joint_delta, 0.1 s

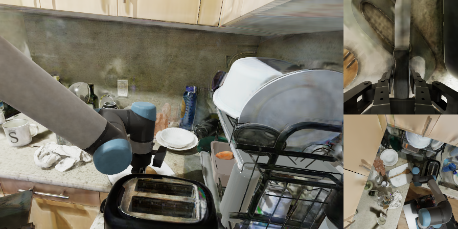R joints -189 -67 114 -133 -96 32, 528 24 36, -9 -9 -99, -65 -75 12, 27. Camera 352 -403 519, 51 77 -39, 85 -51 10

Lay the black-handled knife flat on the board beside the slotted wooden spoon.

R525468485549505577473
